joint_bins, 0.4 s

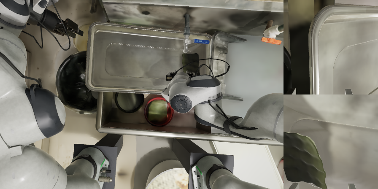R joints -32 25 55 -140 -97 144 -79, 481 -123 332, 46 -15 -87, -1 98 -17, 55. L joints 0 36 24 -93 -45 100 42, 613 387 408, -7 -59 -81, 2 -81 59, 55. Camera 309 61 1222, 5 1 -100, 7 -100 0

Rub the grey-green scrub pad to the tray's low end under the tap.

128 129 128 128 128 128 128 159 128 128 128 128 128 128 127 159
